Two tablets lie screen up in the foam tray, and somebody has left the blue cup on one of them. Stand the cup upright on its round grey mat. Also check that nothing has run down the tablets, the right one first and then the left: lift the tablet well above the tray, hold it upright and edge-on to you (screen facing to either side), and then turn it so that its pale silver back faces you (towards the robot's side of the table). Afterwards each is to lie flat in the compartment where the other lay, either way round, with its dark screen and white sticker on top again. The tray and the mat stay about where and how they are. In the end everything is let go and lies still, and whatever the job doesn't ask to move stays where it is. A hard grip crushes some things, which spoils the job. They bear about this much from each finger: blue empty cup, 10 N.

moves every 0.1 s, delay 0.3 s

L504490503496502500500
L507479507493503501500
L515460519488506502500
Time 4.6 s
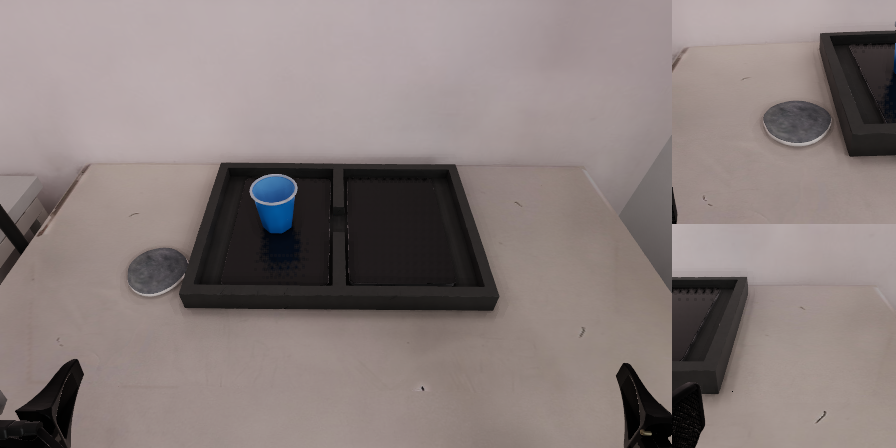C545 R579593294506518598600496494094 L429593297501527596600499499094

L522441531487509503500
L524444537488509503500
L524456537490508503500
L522466536490507503500
L515474526494505502500
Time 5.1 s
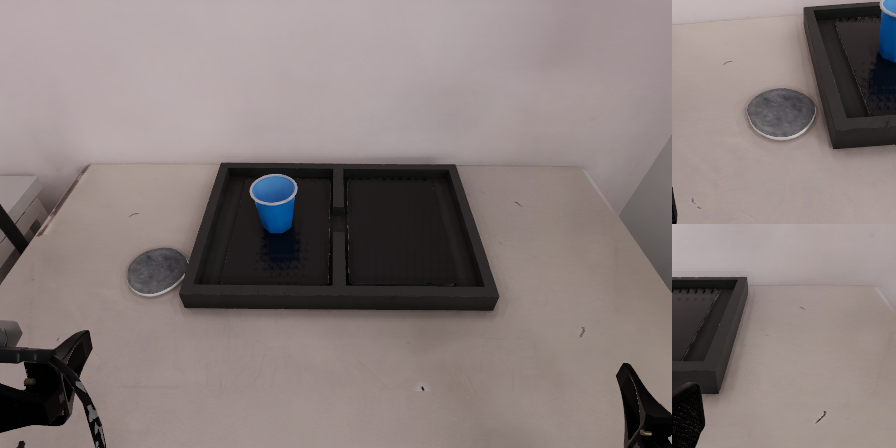C545 R579593294506518598600496494094 L434583304507546589600501492094

L516477527495505502500
L520480531494506502500
L524479536493506502500
L519480527496505501500
L520483527496505501500
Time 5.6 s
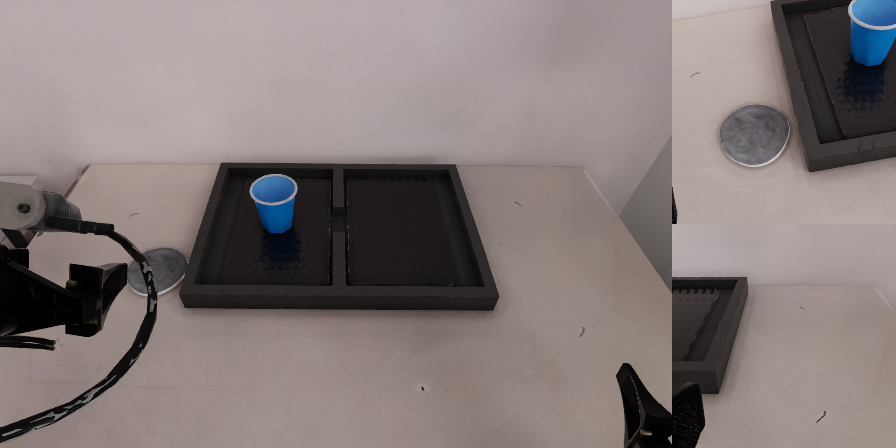C545 R579593294506518598600496494094 L441577316511559580599504484094

L522485530496505501500
L526485535495506501500
L520485525497504501500
L521487524497504501500
L523489527497505501500
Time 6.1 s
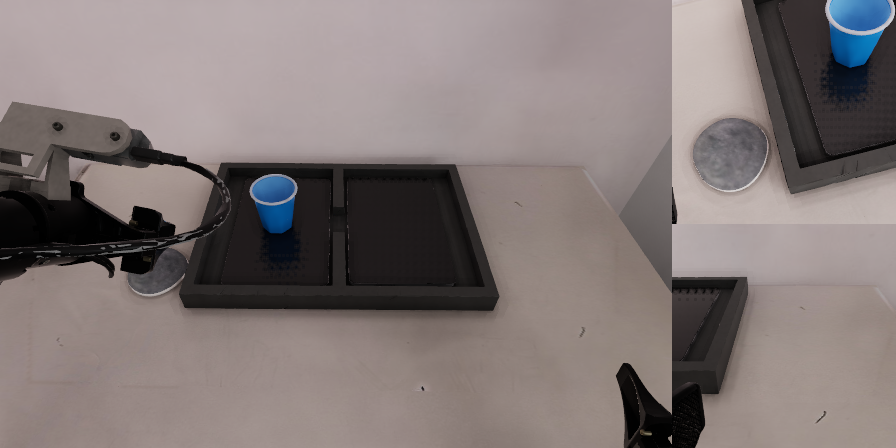C545 R579593294506518598600496494094 L448577328513569571597505478094

L526490532496505501500
L520487523498504500500
L521488521498504500500
L523490523497504500500
L527492528496505500500
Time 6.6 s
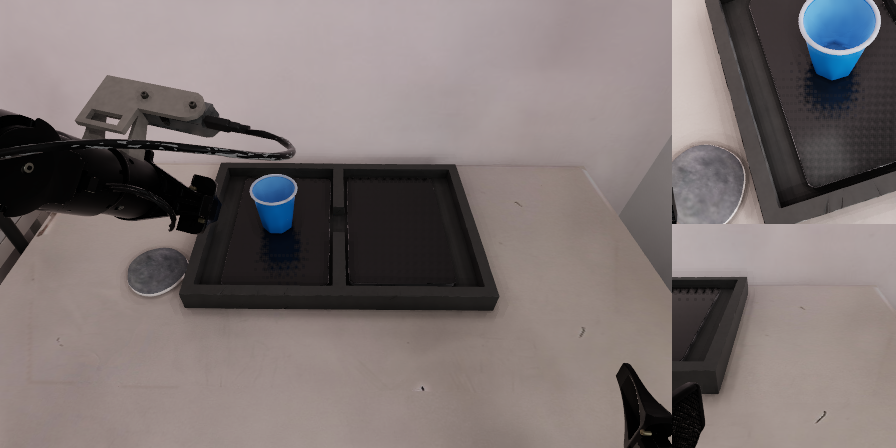C545 R579593294506518598600496494094 L456581341513577563596506472094

L521488519498504500500
L520488519498503500500
L521488522498503499500
L523489525497503499500
L519485518498503499500
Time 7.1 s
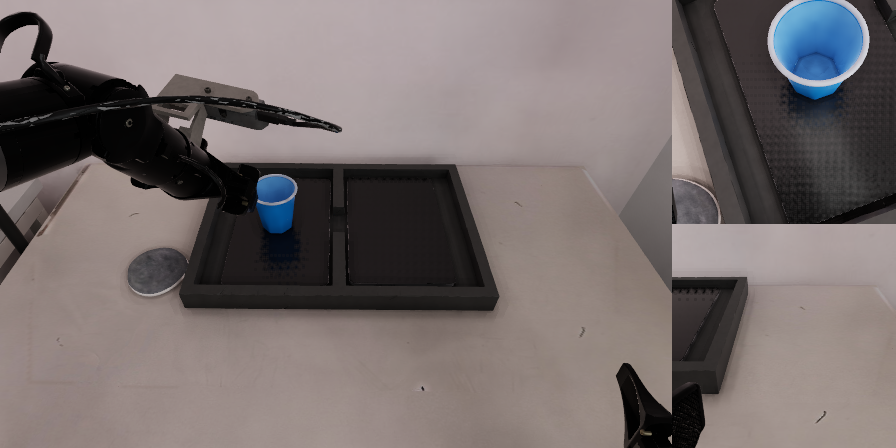C545 R579593294506518598600496494094 L465589353513584553594505468094

L516481514499503498500
L514478512500502498500
L512475511500502497500
L510474509500501497500
L509471506501501497500
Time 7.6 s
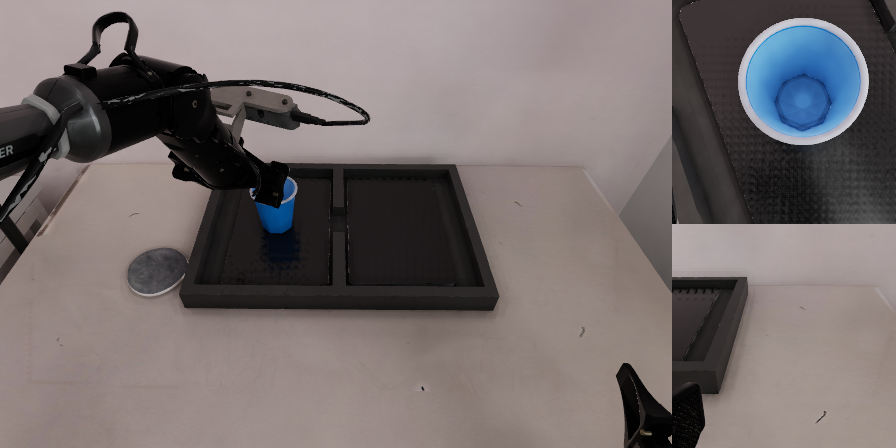C545 R579593294506518598600496494094 L471597363513589545594504465094

L508469503502501497500
L507467502503501497500
L506465501503501497500
L506465501503501497500
L506464501503501497500
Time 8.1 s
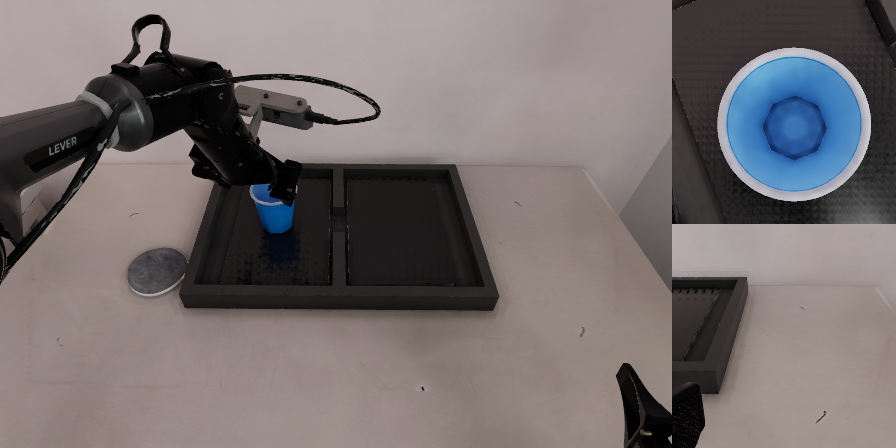C545 R579593294506518598600496494094 L474601368513591540594502465094

L505463500503501497500
L504461497504501497500
L502460495505501497500
L502459495505501497500
L502459495505501497500
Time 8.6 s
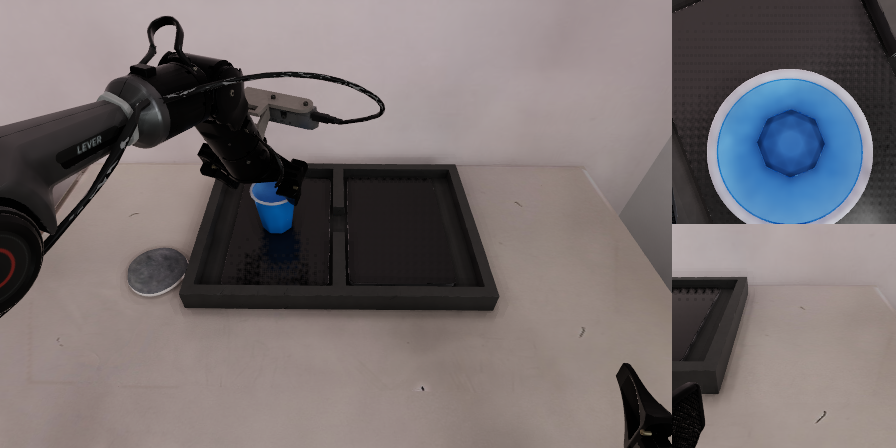C545 R579593294506518598600496494094 L475603370513592538593501464094

L502459494505501497500
L502462495505501497500
L502470497505500498500
L501482498503500499500
L500493499
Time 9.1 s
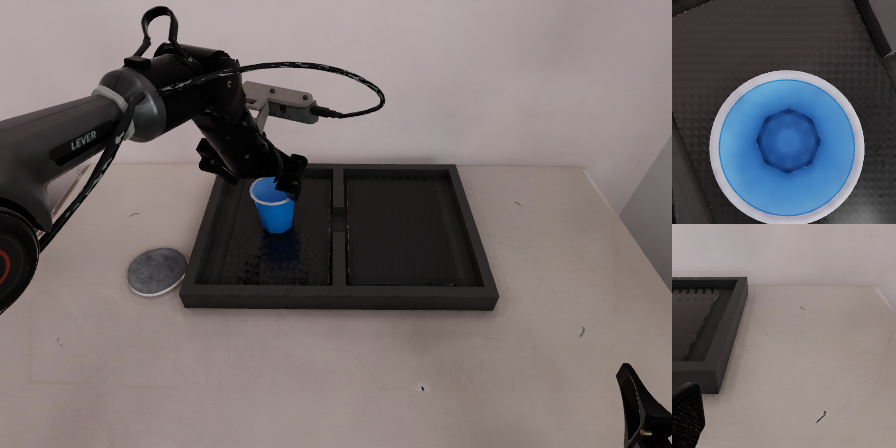C545 R579593294506518598600496494094 L476597369515591539593500464094

hold
hold
hold
hold
L502512507
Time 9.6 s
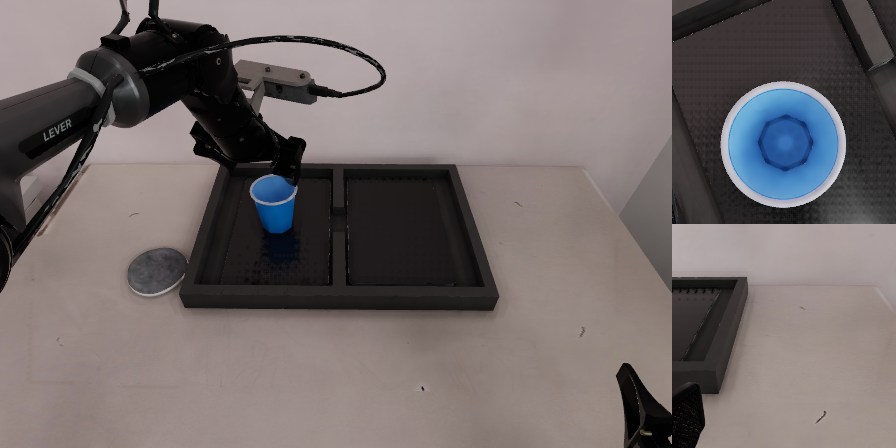C545 R579593294506518598600496494094 L476593369516590541593500464094

L503521512
L503522512
L504523513500500500495
L504521512501500500495
L504519511
L504516510
L503513508
L503512506
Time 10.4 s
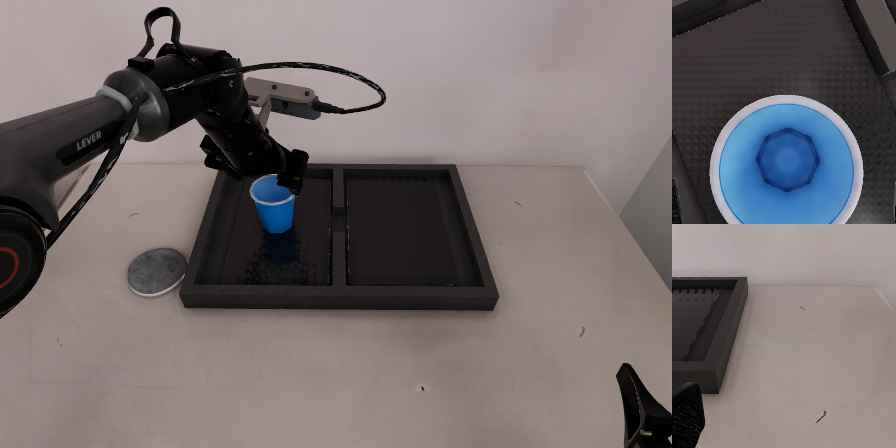C545 R579593294506518598600496494094 L477600373515590540593500464090

L503510506
L504509507
L504509507
L504508506
L503505504501500500493
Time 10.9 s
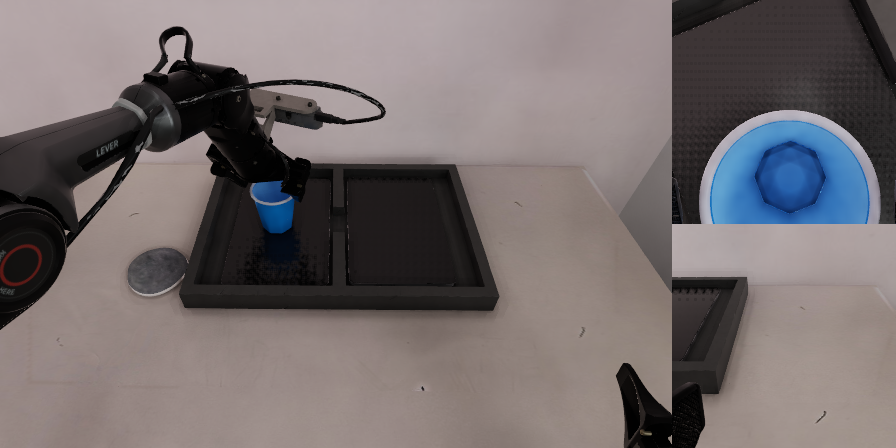C545 R579593294506518598600496494094 L477606375515590540593500464089

L503502503501500500493
L503500503501500500492
L502500503501500500495
L502501502501500500490
L501502501501500500491
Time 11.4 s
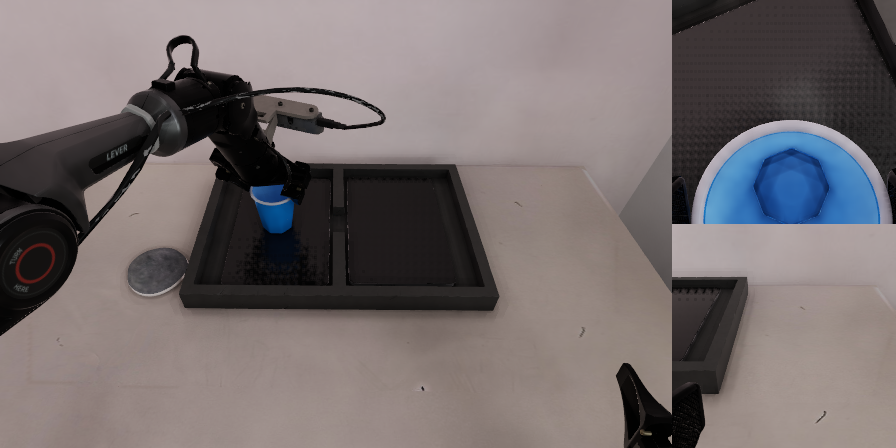C545 R579593294506518598600496494094 L477607376515590540593500464081

hold
hold
L501502499
L500502499
hold
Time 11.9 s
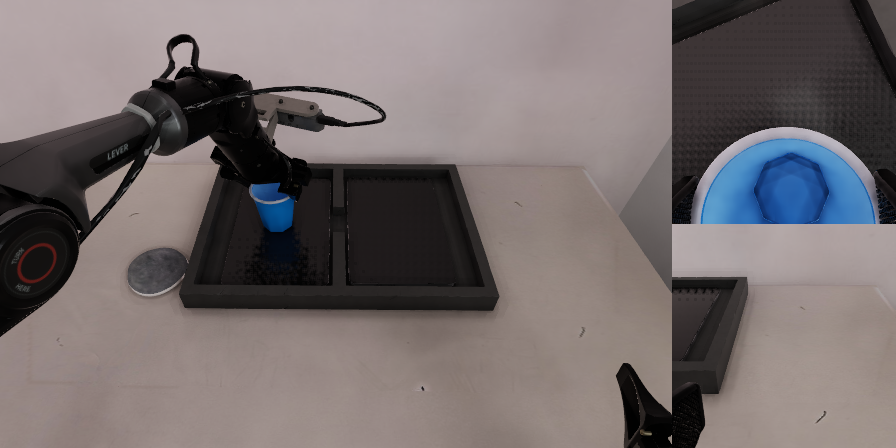C545 R579593294506518598600496494094 L478607377515590541593500464072

hold
hold
hold
hold
hold
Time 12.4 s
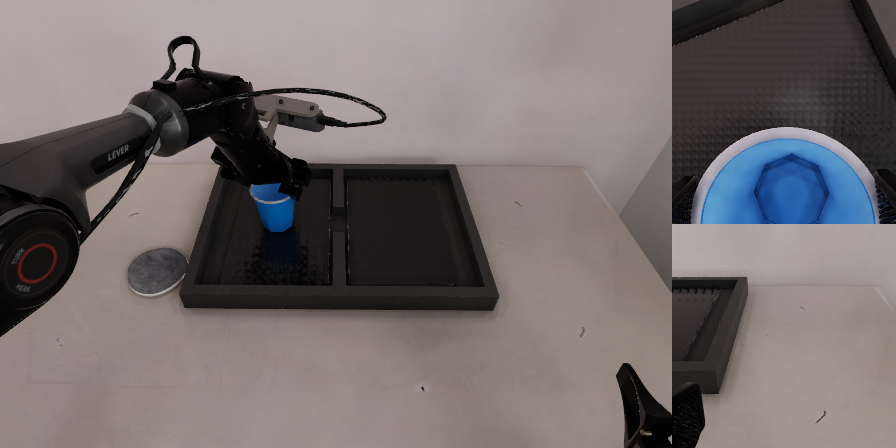C545 R579593294506518598600496494094 L478607377516589542593500464072

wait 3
R498494502497499502484 L500490498
R495487505494498505484 L500478498
R490475513488496509478 L485467491499497500500
R486460520486494512485 L472457487500494499500
R484460525487494511484 L462464484502492499500
R483466527488494510490 L455479483501490499500
R483472527488495509495 L455492483501490500500
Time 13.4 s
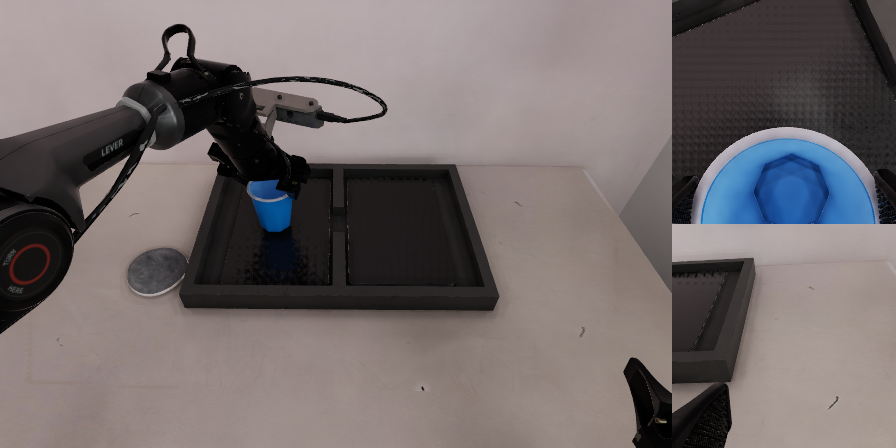C545 R577591296502529596600503496069 L476603374515591540594500465072

R488479519492497506500 L470496492501493500500
R487481521492497506492 L471496493502493500500
R484482526491496507492 L467496491502492499500
R481480532490495507500 L459497488502491499500
R486482523494496506500 L469497494502493500500
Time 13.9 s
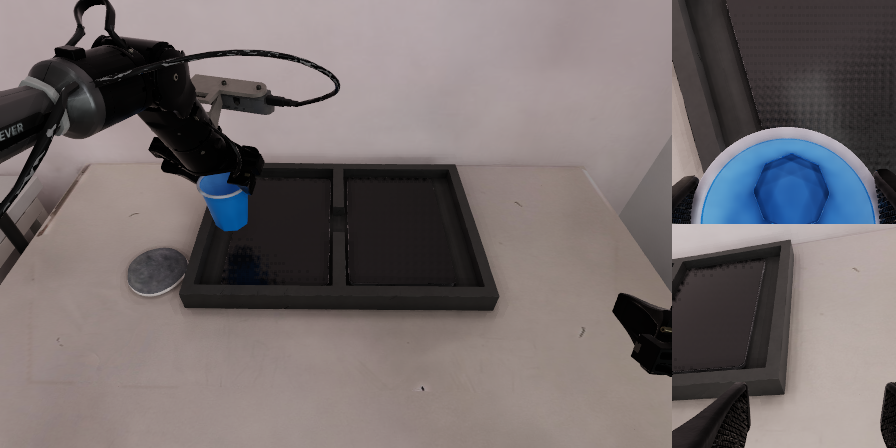C545 R571582306491546588598518501052 L461596366510591541597500476072

R483485524494496505493 L470497494502493500500
R479489528492495506493 L468498491502493500500
R474486534490495508500 L461499487502492500500
R481488525493496506500 L470499493502494500500
R479490523494496506492 L472505494502494500500
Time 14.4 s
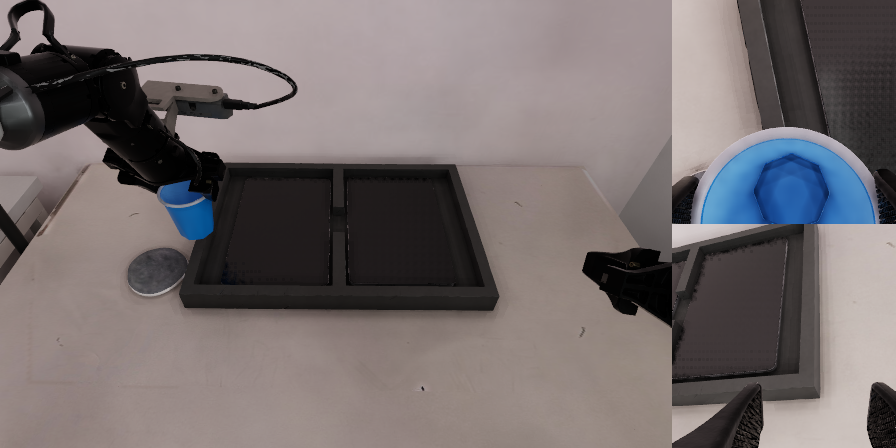C545 R565579318482558580596526502043 L448596361506591542599500485072

R476492525493495506492 L472511494501494500500
R471493530491494507500 L467515491501493500500
R477491522494495506500 L474512495501495499500
R476493521494495506494 L485514500501497499500
R473495522494495506494 L494516504
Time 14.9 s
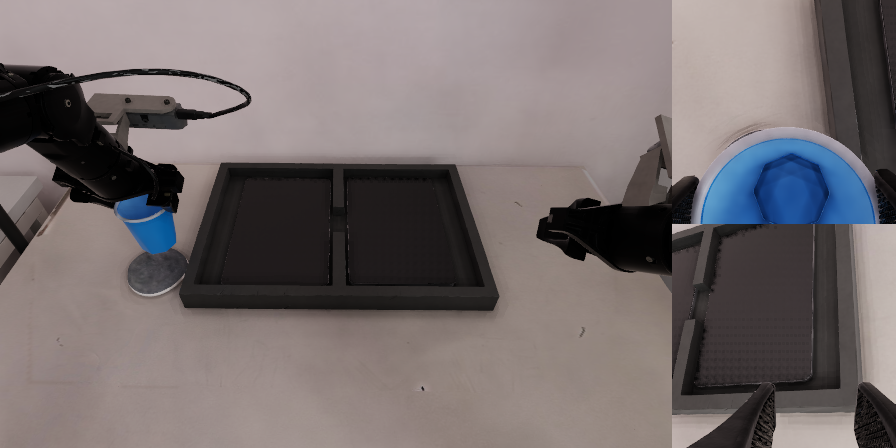C545 R557582331474568568594535501035 L435598355501590543600501495072

R468497525492494507500 L497520506
R475493517495495506500 L498518506
R474494515495495507500 L498514506
R471496516494495507500 L498509505
R468498518493494507500 L498507505
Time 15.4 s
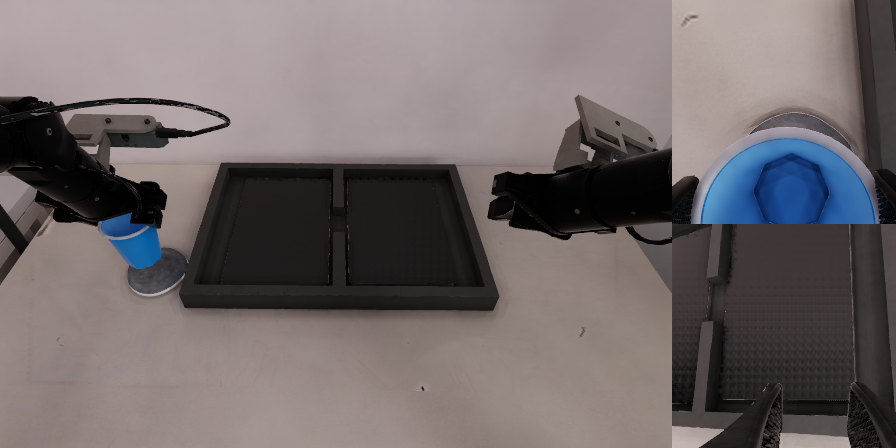C545 R549587341467574559591541500030 L431602354500590544600501498072

R473493512495494506500 L498507505
R476491508496495506500 L498505504
R478488505497496506500 L498502503
R479486504498496506500 L499499503
R481484501499496506500 L500498502
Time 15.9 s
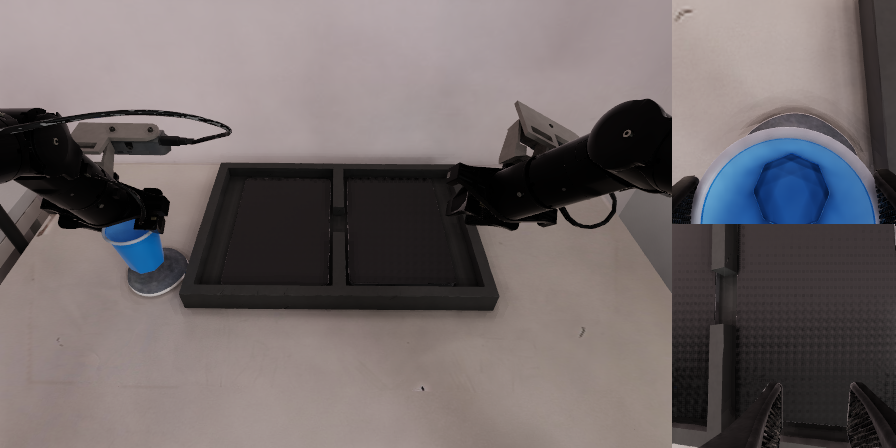C545 R540596351461579547589546497030 L431605354501590543600500498072

R483481500499496506500 L500498502
R485478498500496505500
R486477498501495505500
R487476497501496505500
R487475496501496505500
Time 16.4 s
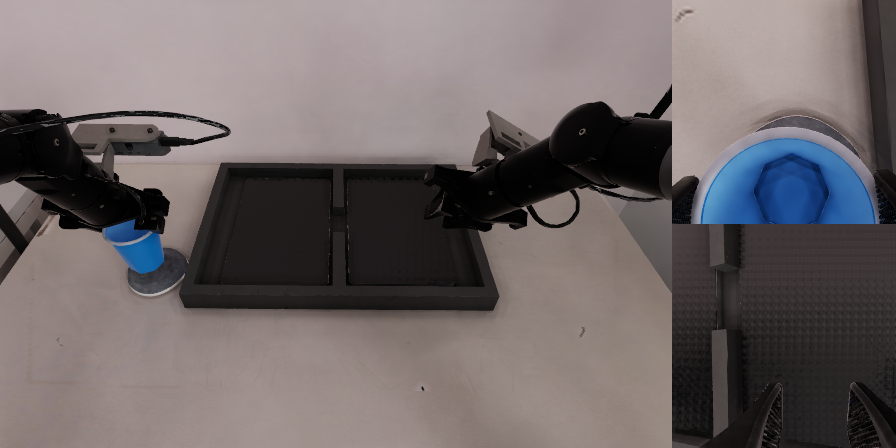C545 R535601354458580543587549495030 L431605355501590544600500498072

R487475496501495504500
R488473495502495504500
R490471494502496504500
R492470493503496504500
R492469492503496504500
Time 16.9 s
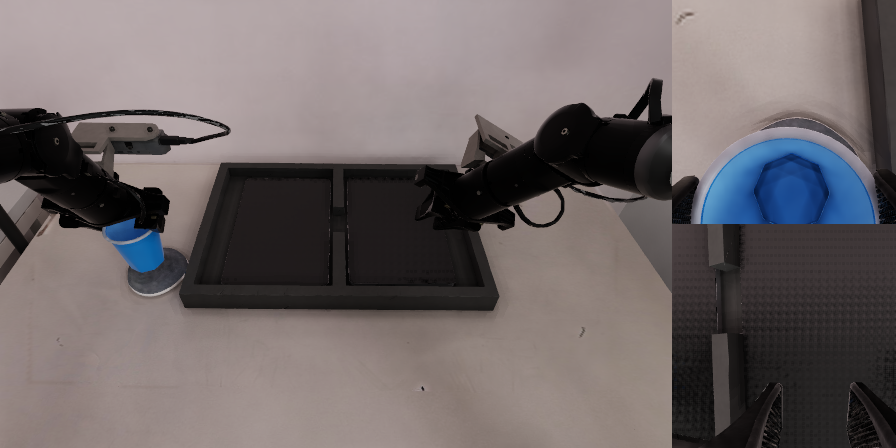C545 R533604356456581540587550494030 L431605355501590544600500498072

R492469492503496504500
R492469492503496504500
R494472494503497503500
R496480496503498502500
R498490498
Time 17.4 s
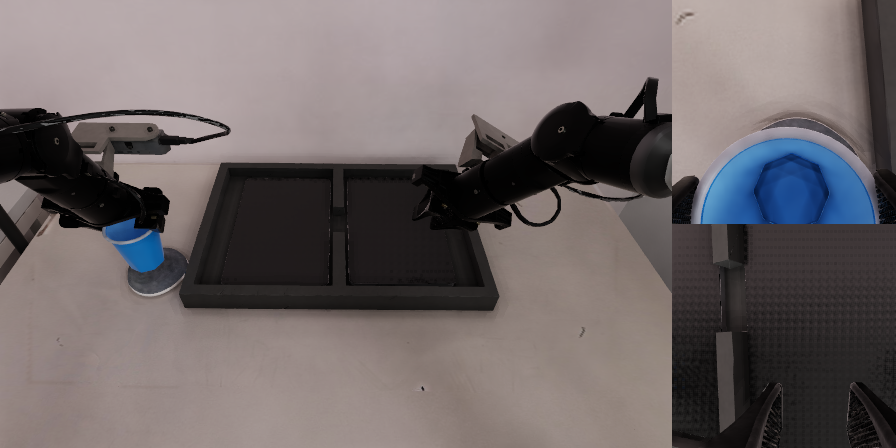C545 R531602356454580539586551496030 L431605355501590544600500498072

R500497499
hold
hold
hold
hold
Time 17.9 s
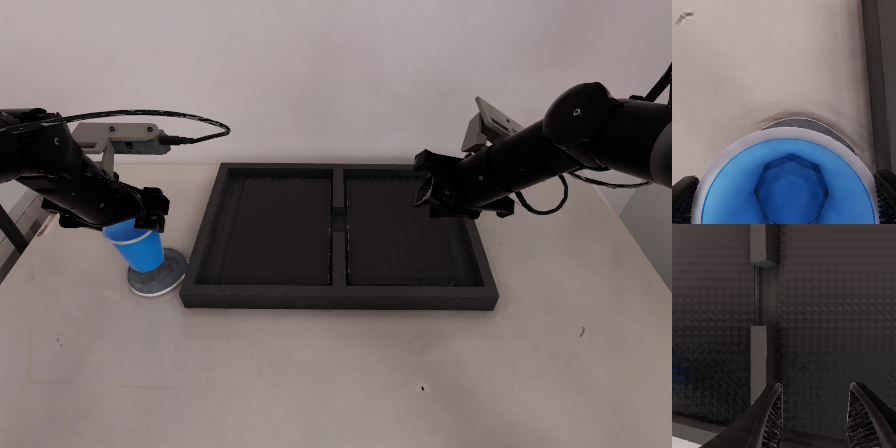C545 R530597355452578540585553499030 L431605355501590544600500498072

L500506500
L500511500
L500512500
L500513499
L500513498
L500512498
L501512498
L501511498
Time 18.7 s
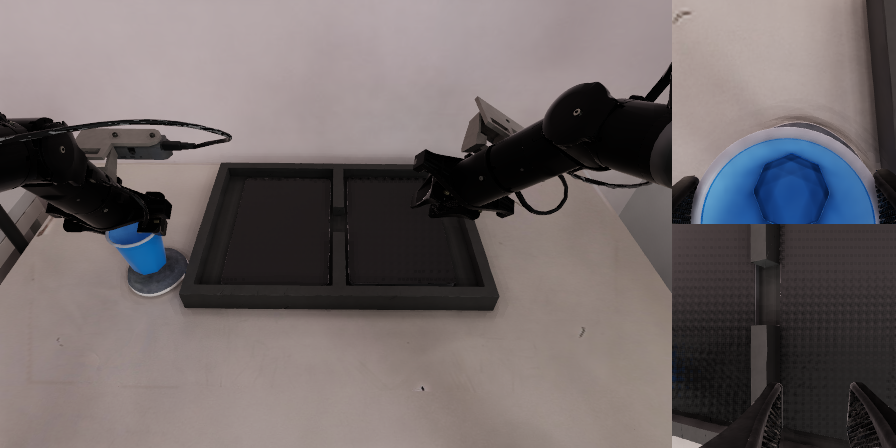C545 R530597355452578540585553499030 L431608356501590544600500498072

L501509497
L501507497
L501505497500501500509
L501504496499501500509
L501504496499500500518
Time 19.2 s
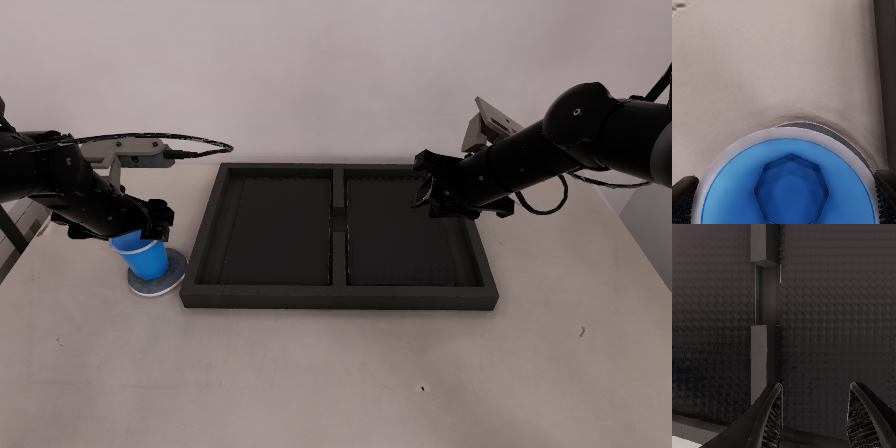C545 R530597355452578540585553499030 L431611356501590544600500498072

L501503497499500500514
L501503497499500500507
L501502497
L501502498
hold
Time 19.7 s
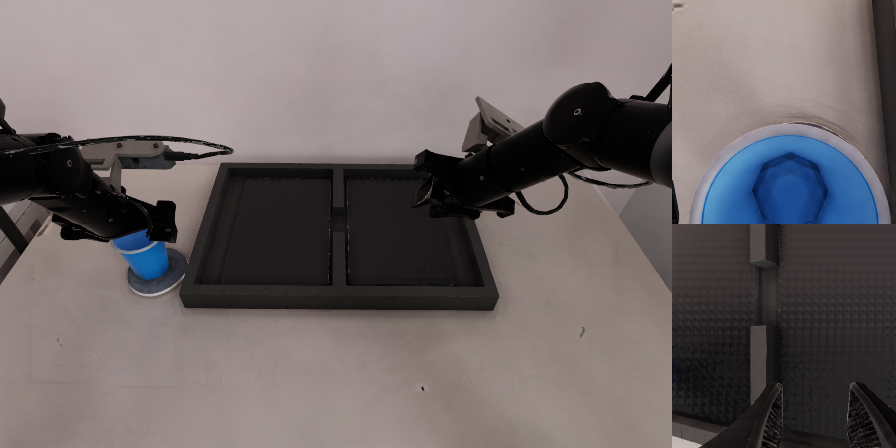C545 R530597355452578540585553499030 L431611356501590544600500498093

hold
hold
L500485495
L500471490
L500473490
L503467495499499498500
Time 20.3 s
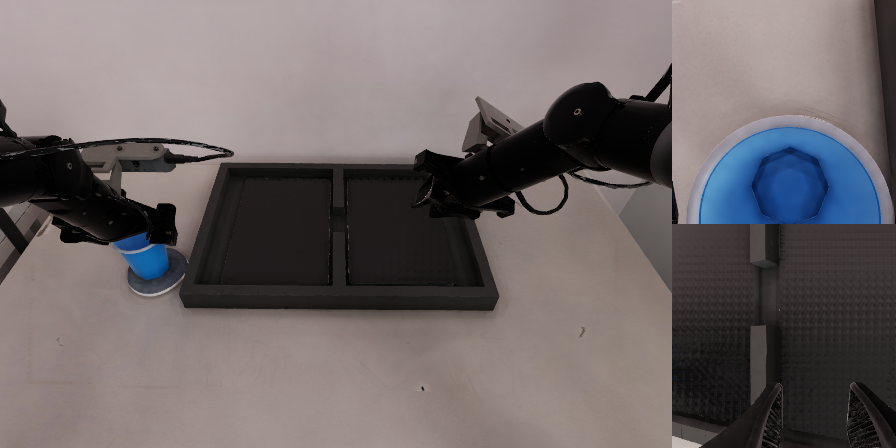C545 R530597355452578540585553499030 L431612355501590544600500498093

L506462499499497496500
L506465500499497495500
L514472509497494490500
L522479519495492486500
L519487516496493488500
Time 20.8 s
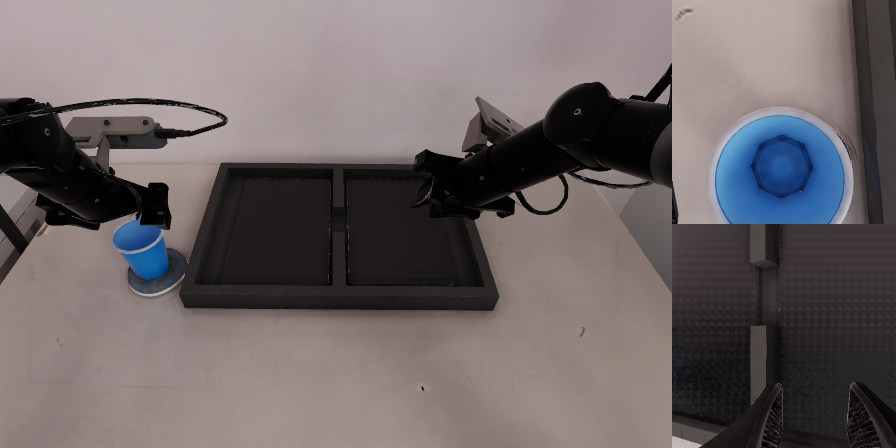C545 R530597355452578540585553499030 L432599353502590544600498500093

R492502505 L522492517494494486500
R484504509501500500500 L529493520493494484500
R484504509 L525493516494496486500
R477507514502500499500 L527493514494496486500
R471509519503500498500 L529493514494496485500
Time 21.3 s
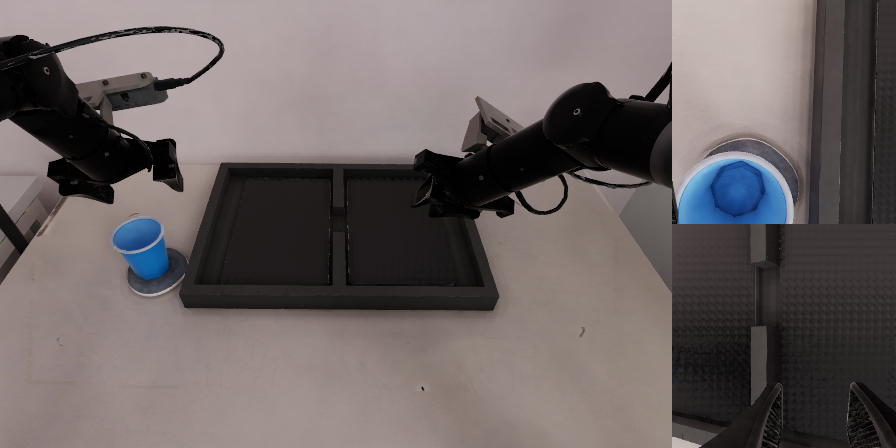C545 R530597356452578540585553498030 L438593361511591541598484509093

R469509521504500498500 L529493514494496485500
R466509522504500498500 L533495513493497484500
R465509524505500498500 L537496513493498484500
R467506523505500498500 L536496511493499484500
R467506523506500499500 L536504509494500485500
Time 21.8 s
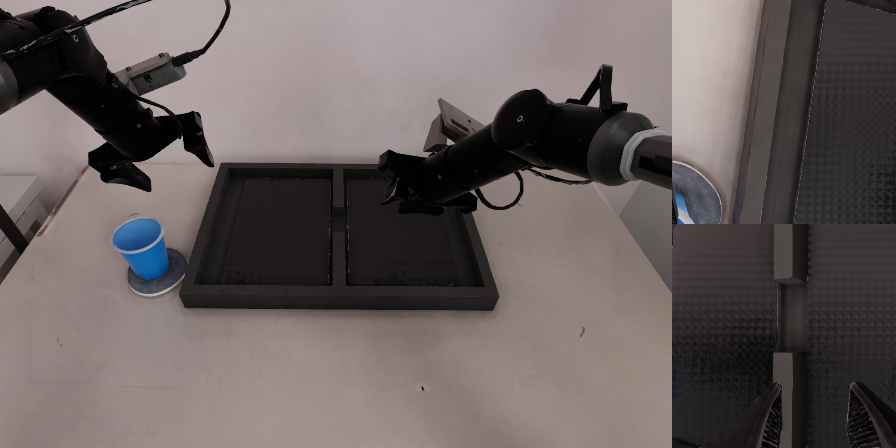C545 R519601362453578542586552500030 L448593370525590535592467519093

R467504523506501499500 L535511507494500486500
R469502523507501499500 L534514506495501488500
R479498516506501499500 L527505503497501491500
R486499512505500499500 L520502502499501493500
R490499511505500500500 L515500500501501495500
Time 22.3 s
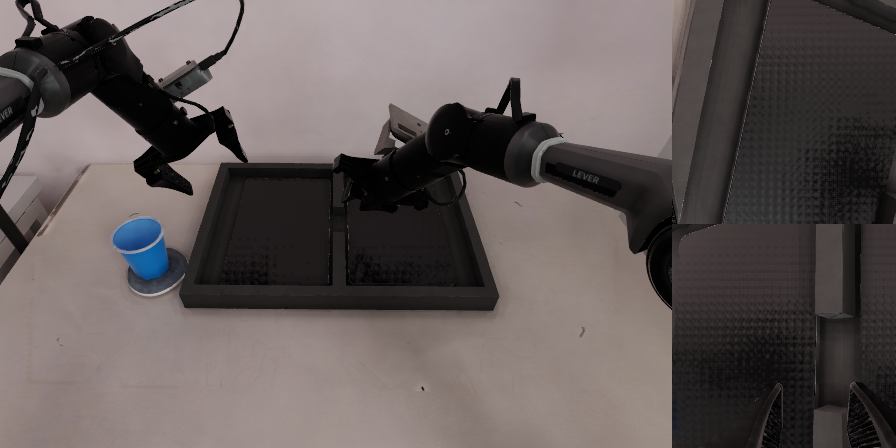C545 R507607370454577544587550502030 L458600375537589528586456525093

R491499511506500500500 L514501500502501496500
R491498510506500500500 L512503498501501496500
R491496509506500500500 L512502497500501496500
R492493508506500500500 L512500496500502496500
R493492508506500501500 L512498496501502497500
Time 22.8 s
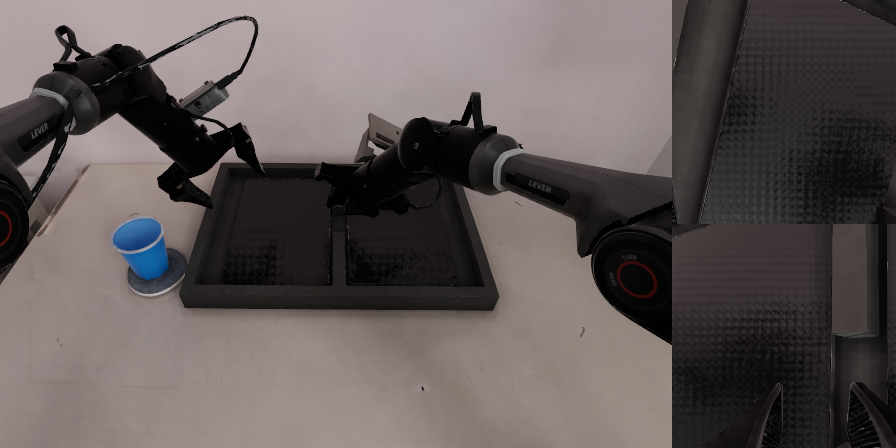C545 R502614373456578544587549502030 L463607377539588527584454527093

R493491508506500501500 L511497496501502497500
R493491508506500500500 L511497497501502497500
R493490508506500500500 L511496497500502496500
R494488507505500501500 L510494496500502496500
R496487506505500501500 L509491496500502496500
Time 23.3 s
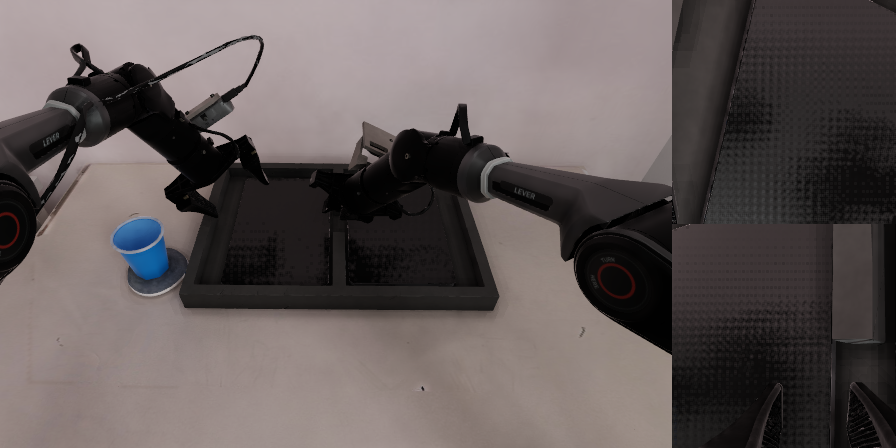C545 R500617374456578545588548502030 L464611377539588527585454527093

R497485506505500501500 L509489496500502497500
R497485506506500500500 L509489496500502497500
R497485506506500500500 L509488496500501496500
R497485506506500501500 L508489496501501497500
R497486505505500501500 L506490496
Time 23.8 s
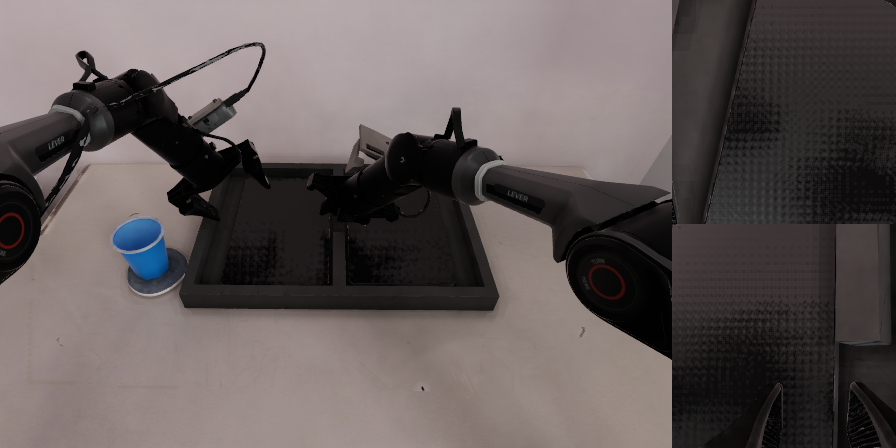C545 R500618374456578545588548502030 L464613377540588526585454527093

R498488504503500500500 L503493497
R499491502 L501497498
R500495500
hold
R501501498
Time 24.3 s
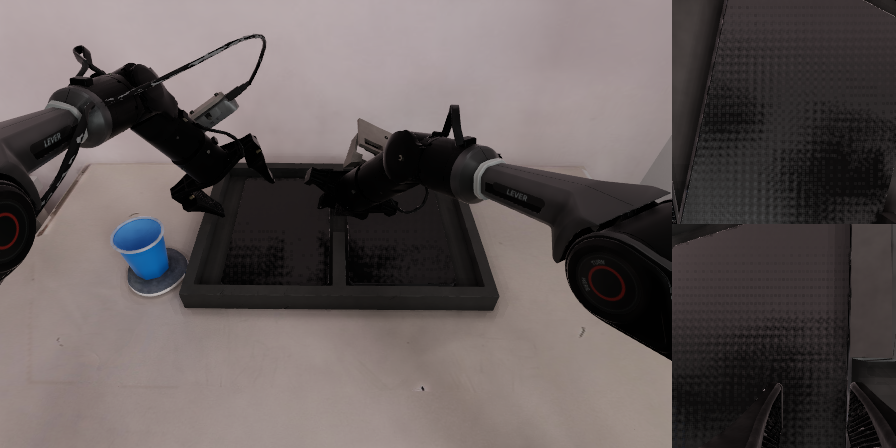C545 R499614376456575549587548504030 L466610376542587527583451526093

R501503498
R500502499
R500502499
hold
hold
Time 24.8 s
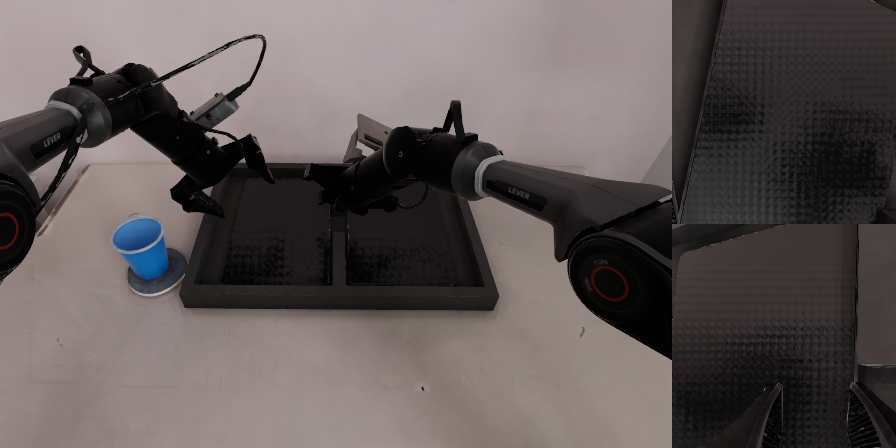C545 R499614376456575549587548504030 L466610376542587527584451526093

hold
R500510499 L501509499
R501518499 L501517498
R500524499 L501523500
R499528500 L501524503
R499527501 L502521505
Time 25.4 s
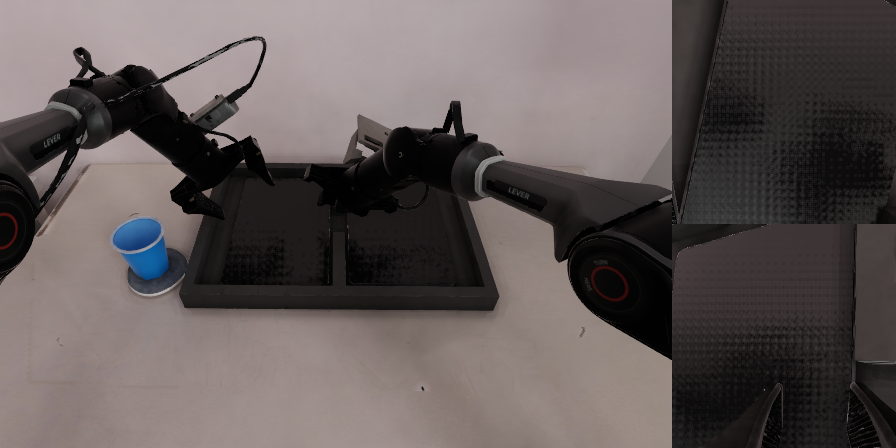C545 R499615376456576548588548504030 L466611375542587526584452526093

R498523502 L502521504
R497516501 L504516503
R496511500 L504512503
R491510497500499501500 L510510501499501500500
R486509494 L517508500499502499500
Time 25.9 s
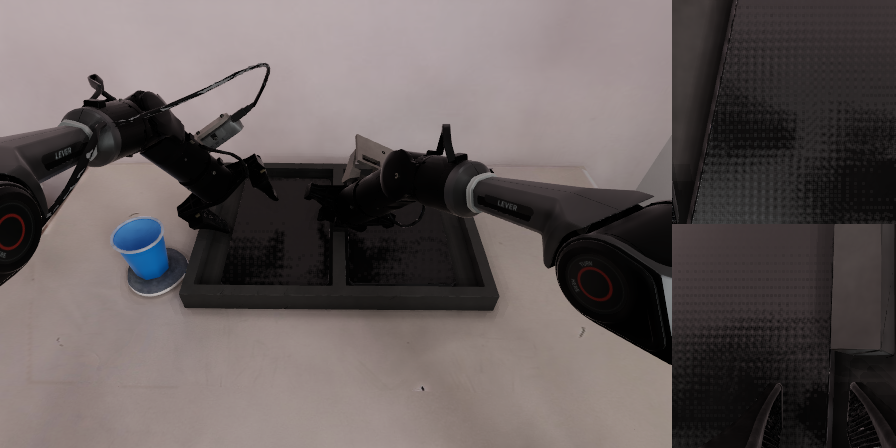C545 R498622376456575549588548505030 L467618375543586527583451525093

R482507491500498501500 L523507498499502498500
R479505488499497502500 L527505496498503497500
R477503487499497502500 L531503495498503496500
R473500485499496502500 L536501494498504495500
R472494486500496503500 L536495495499504494500
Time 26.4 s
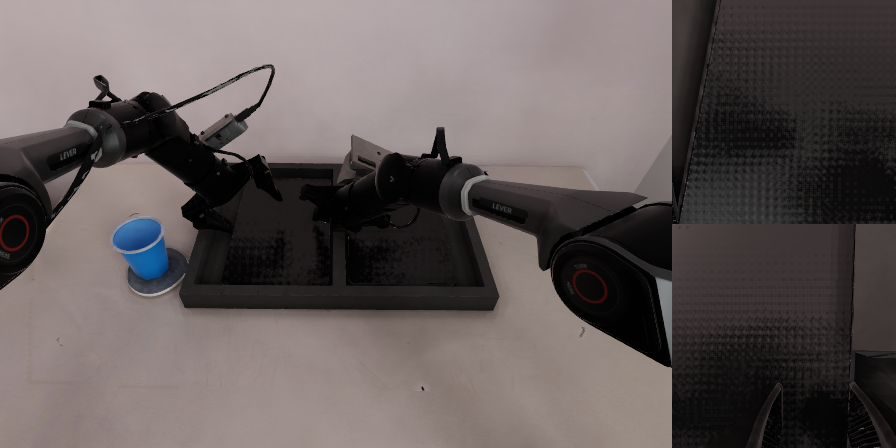C545 R497622376455574550587549506030 L469618375543586526584451524094

R471488486500496504500 L537489496499503494500
R470482487500497505500 L537483497499503493500
R468476487499497505500 L536477498499503493500
R467472487498497506500 L536473498498503493500
R465468487497496506500 L536470498496503492500
R464468485496496507500 L535470497495502492500
R463469483495496507500 L535471495494502492500
